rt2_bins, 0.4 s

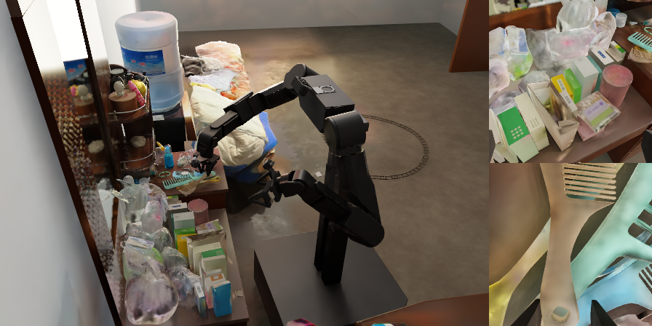R 534 -249 21, 12 2 -99, 71 -70 7, 32. L 430 204 239, 79 -45 -42, -50 -87 0, 99. Base. Camera 794 1466 1254, -21 -80 -56, -97 25 0

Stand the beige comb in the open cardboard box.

0 128 128 128 128 128 128 210 128 128 128 128 128 128 2 128 128 128
